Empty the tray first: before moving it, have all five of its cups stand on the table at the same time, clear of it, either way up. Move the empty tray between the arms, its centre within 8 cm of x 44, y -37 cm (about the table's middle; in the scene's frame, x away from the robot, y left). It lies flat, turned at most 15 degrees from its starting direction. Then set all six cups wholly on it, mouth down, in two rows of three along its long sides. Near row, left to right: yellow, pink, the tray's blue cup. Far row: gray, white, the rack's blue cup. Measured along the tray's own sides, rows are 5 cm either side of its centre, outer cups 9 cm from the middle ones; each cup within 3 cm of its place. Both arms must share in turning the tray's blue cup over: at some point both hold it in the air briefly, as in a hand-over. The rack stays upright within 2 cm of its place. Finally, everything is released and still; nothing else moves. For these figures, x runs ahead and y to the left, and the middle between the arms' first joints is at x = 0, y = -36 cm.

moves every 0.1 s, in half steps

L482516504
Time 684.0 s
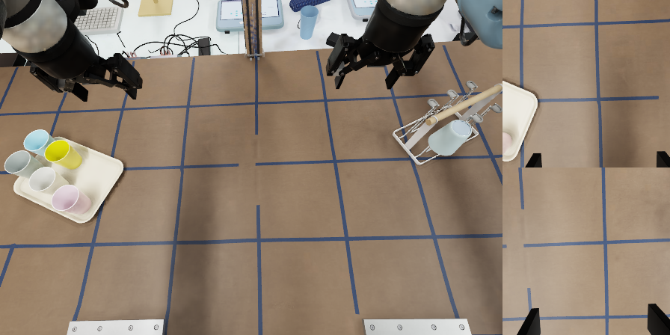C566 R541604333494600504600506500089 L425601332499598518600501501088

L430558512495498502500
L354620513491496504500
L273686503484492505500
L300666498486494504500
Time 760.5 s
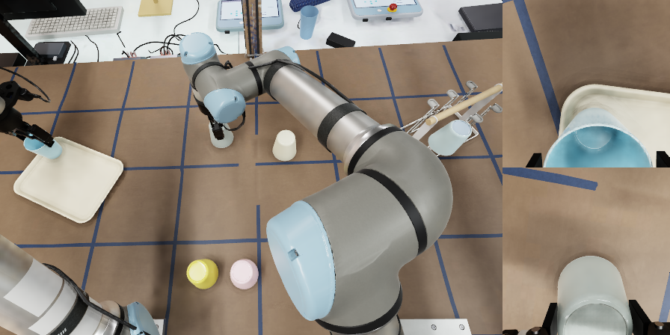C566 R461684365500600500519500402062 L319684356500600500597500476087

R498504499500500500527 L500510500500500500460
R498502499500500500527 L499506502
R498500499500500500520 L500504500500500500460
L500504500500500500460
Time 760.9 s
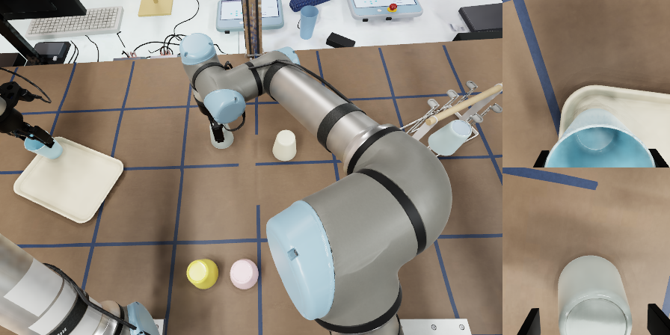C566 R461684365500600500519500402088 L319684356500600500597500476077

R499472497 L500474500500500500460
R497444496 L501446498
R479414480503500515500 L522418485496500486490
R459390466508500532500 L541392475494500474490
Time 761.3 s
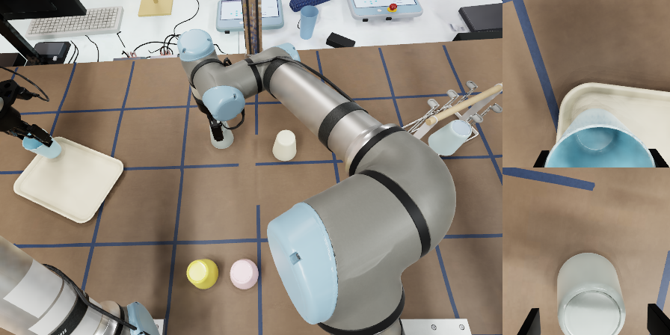C566 R460680364499600500519501402088 L320681356502600499597498476077

R439390449512500545500 L564388462491500458490
R426398435513500555500 L581394453488500448490
R420406429515500561500 L592402445486500442490
R416410424516500563500 L597406444485500439490
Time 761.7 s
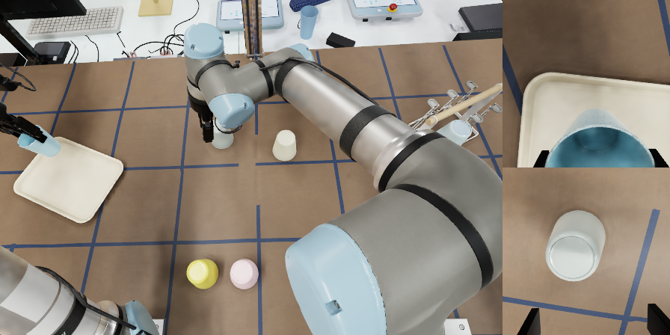C566 R452668357478597505518509402088 L329669350522597494594477476077

R417414423517500564500 L599410440486500438490
R415414422516500566500 L601410441484498437490
R416414420516500566500 L601410441485498435490
R416414420516500566500 L601410441485498435490
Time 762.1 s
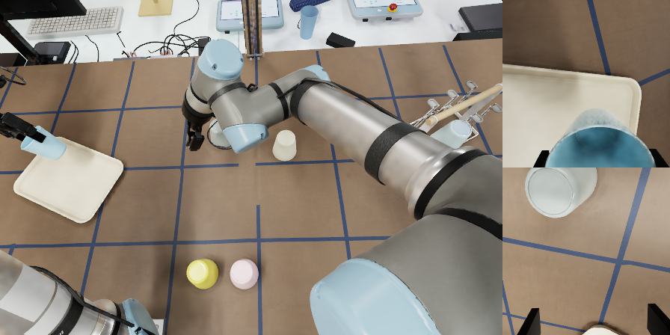C566 R441659348453587512514520403088 L341659343547587488585452479077

R416414420516500566500 L601410441485498435490
R417412418517500564500 L599412440485500435490
R417412418517500564500 L599414440484500437490
R417412418517500564500 L599414440484500437490
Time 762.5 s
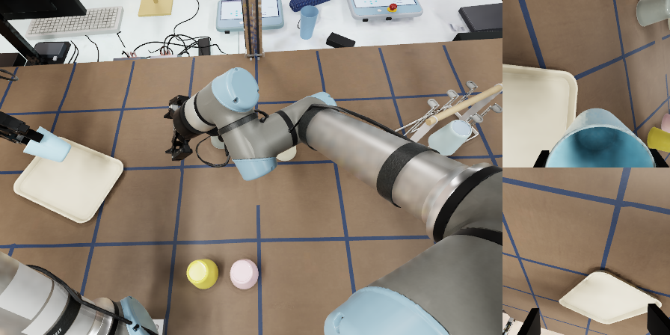C566 R431649339431571518506530405088 L353649336569571482569429483077

R418412416517498564500 L599414440484500437490
R418414416516498566500 L598414442485500435490
R418416416515498565500 L598414442484498434490
R418418416515498565500 L598414442484498434490
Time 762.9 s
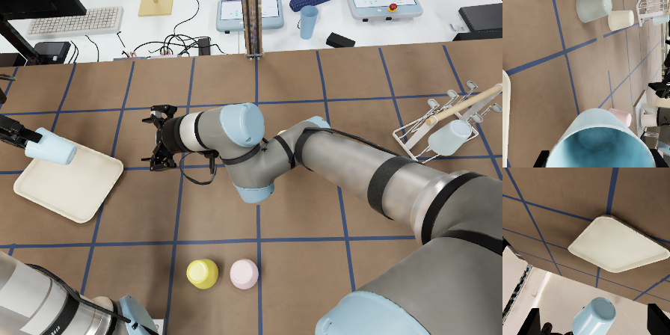C566 R421639329415548522497537407088 L365639328585549478547413488077

R419418415516498563500 L598414442484498434490
R419418415516498563500 L599416440484498434490
R423422417516498563500 L595418443484500437490
R423422419517498561500 L592420445485500439490
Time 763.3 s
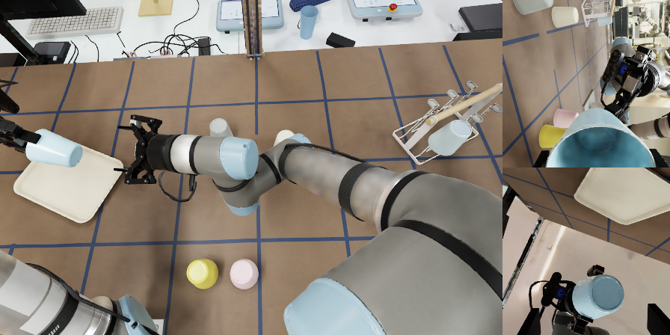C566 R411629319406523524487541410088 L377630321595522476522403495077

R436434433512498552500 L576432453487500449490
R448446444511500542500 L564442462489500458490
R466462463507500529500 L544460474493500471490
R478476477504500518500 L527474485496500482490
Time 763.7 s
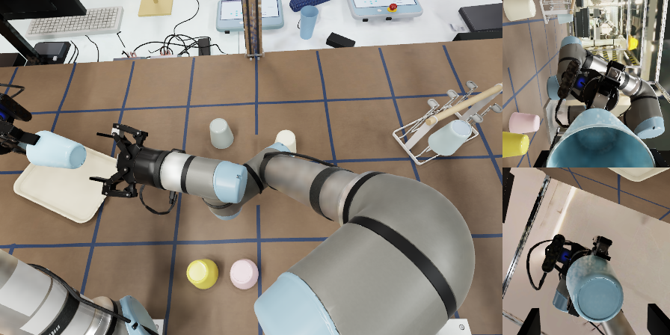C566 R404623312403504524479542412088 L385623316597503476503400499077

R489486487503500511500 L515484493499500490490
R494492494 L507490495
R498496499 L504494497
L503496499
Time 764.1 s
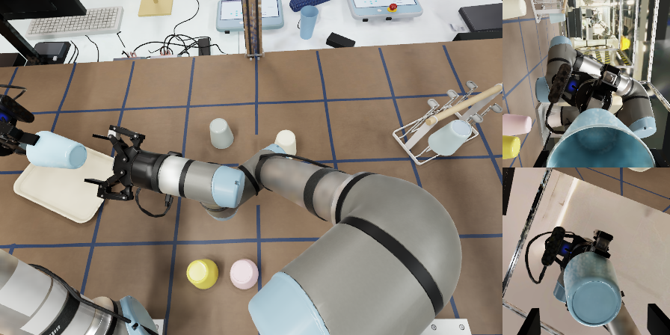C566 R403622311403500524478542412088 L386622315597500476500400500077

hold
hold
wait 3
R489500503 L507500499
R477500504 L514500496
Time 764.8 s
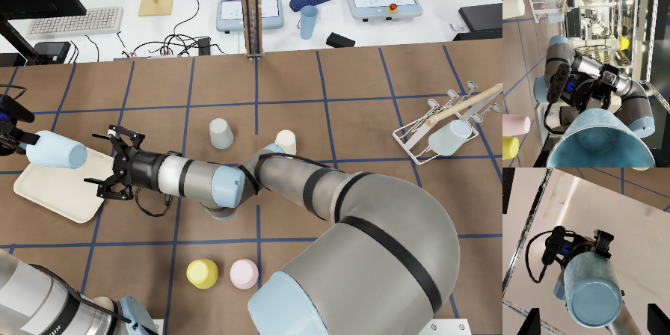C566 R403621312403500524478542412088 L387621315597500476500400500077

R477500504 L514500496
R470500504 L519500494
R469500506 L519500494
R472500505 L518500496
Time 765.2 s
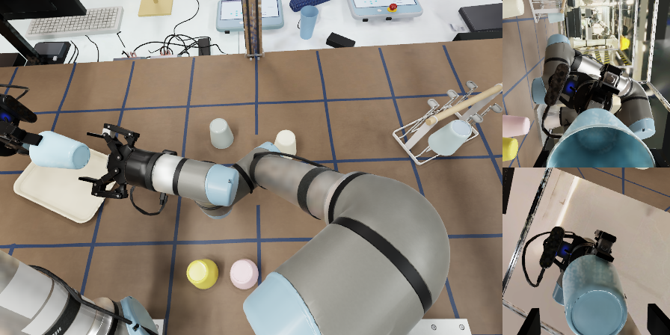C566 R400621312403500524478542412088 L389621315597500476500400500077

R470500504 L518502496
R470500504 L516502495
R475500504 L514502496
R480500503498500499460 L509502496
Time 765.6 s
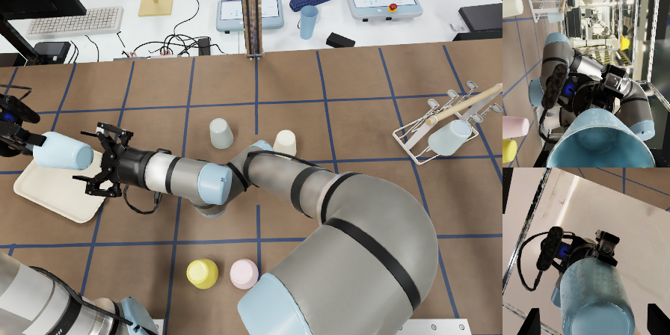C566 R396621313403500524478542412088 L391621314597500476500400500077

R488500500498500499460 L505502498
R493500501500500500460
R496502498
R498502499500500500460
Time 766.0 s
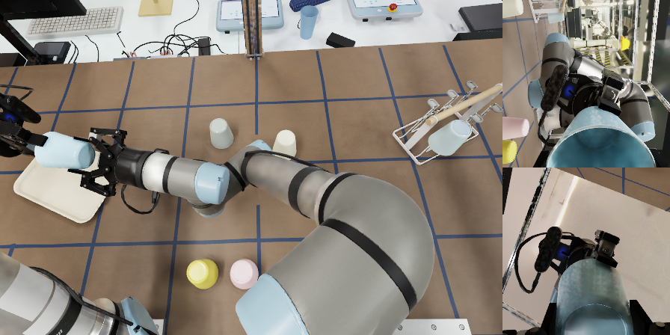C566 R395621313403500524478542412063 L391621314597500476500400499077

R498500499500500500460
R498500499500500500460
R498500499500500500460
R498500499
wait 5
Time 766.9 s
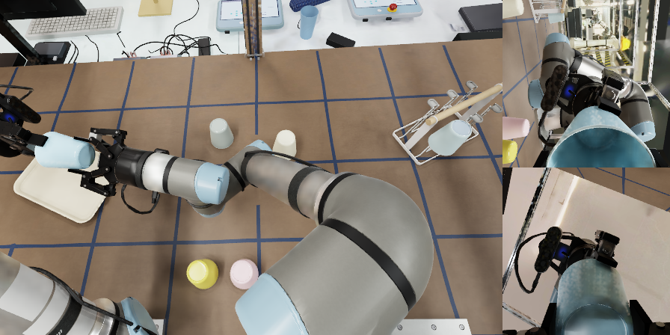C566 R395621313403500524478542412063 L391621315597500476500400499077

L501500498498500499514
L501500498498500499510
L501500498498500499510
L501500498498500499510
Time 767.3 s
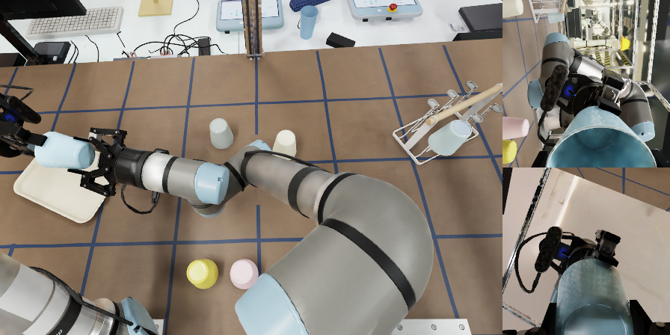C566 R395621313403500524478542412063 L391621314597500476500400500084

R514488496 L485490503498500499507
R532478492 L469478506
R540472490 L461474508
R545466488 L454472509
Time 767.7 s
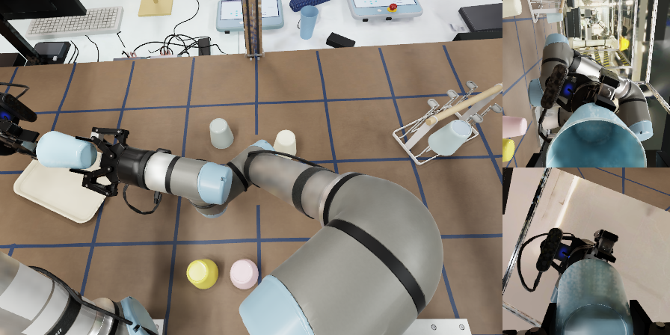C566 R398620313403500524478542412063 L389619315597500476500400500087

R534474491 L464480508
R523480495 L474486506
R514488496 L485494503
R506492497 L490498501
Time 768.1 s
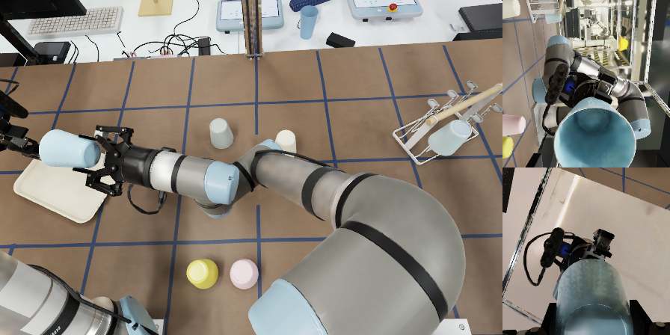C566 R401618312403500524478542412063 L386617316597500476500400500087

R504494497 L495500502
R504494497 L495502502
R503496499 L497502501
hold
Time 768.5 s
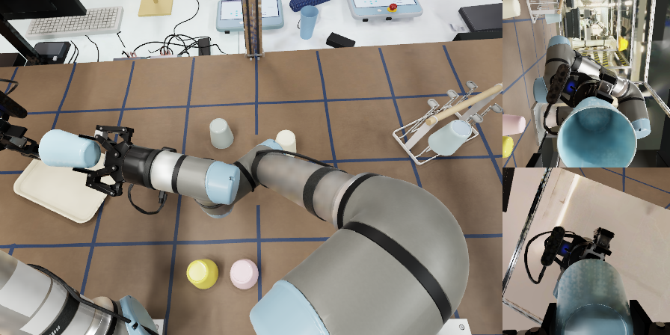C566 R401617312403500524478542412063 L385617316597500476500400500087

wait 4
L498504499501500503500
L496514498504502505500
L490532497506504510500
L484552496509508516500
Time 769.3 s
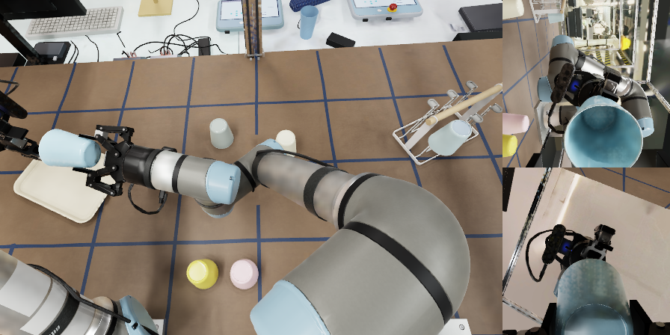C566 R401617312403500524478542412063 L385619316597502475502400499087

L475574496514510524500
L466598495518514530500
L454618497520516538500
L442636502523516545500
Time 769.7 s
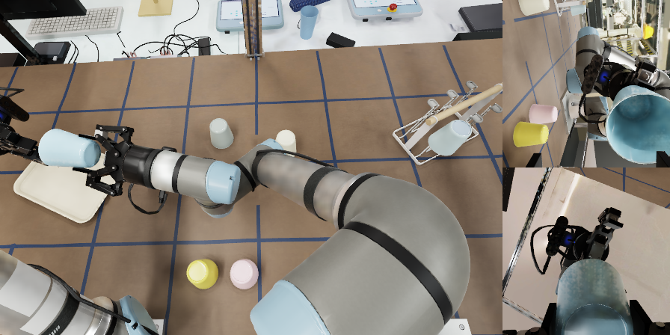C566 R401617312403500524478542412063 L381630315594515471513401492087

L429650509525518550500
L416660516526518557500
L400666525527516563500
L386668533529516568500
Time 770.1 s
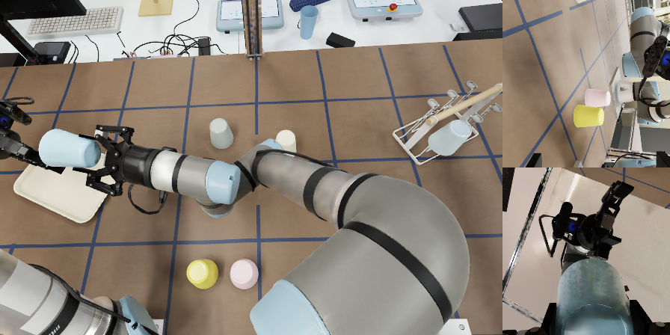C566 R401617312403500524478542412063 L371648317586539467534408480087

L373664545530514571500
L361658554530512574500
L349646563529508575500
L341632570530506578500
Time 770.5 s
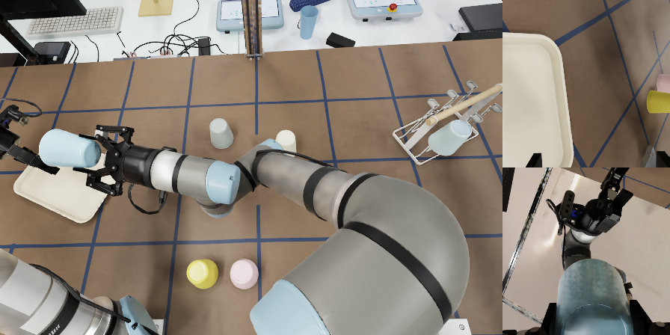C566 R401617312403500524478542412063 L355668322568567470559426467087

L335616576530502578500
L333596580530498578500
L337578582529496575500
L340560579529494573500
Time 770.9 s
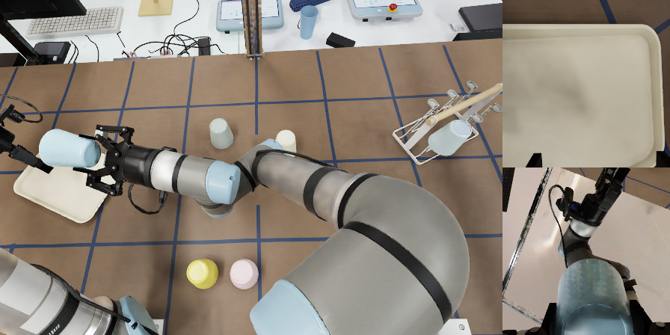C566 R401617312403500524478542412063 L335681332542588480578453459087

L349542577527492567500
L360526572525492562500
L373514565524490556500
L389504558523490549500
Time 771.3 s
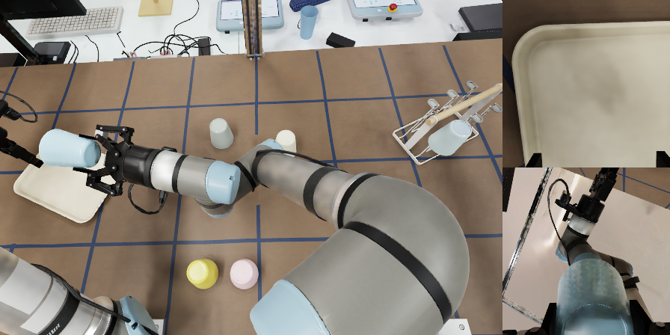C566 R401617312403500524478542412063 L317685340517598491589481458087

L407498549521492541500
L427496538517492532500
L449496527513494523500
L468496517506496515500
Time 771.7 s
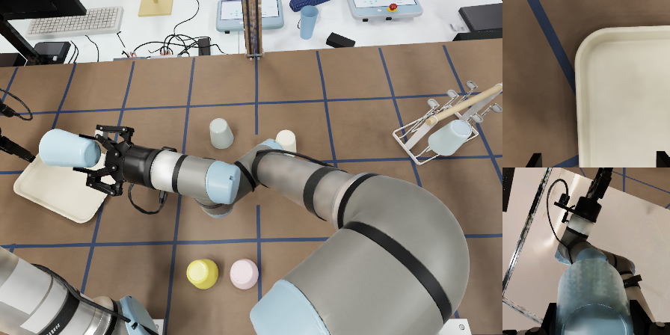C566 R401617312403500524478542412063 L307684345503600499592497461087

L482498508504498509500
L491500504
L496500503
hold
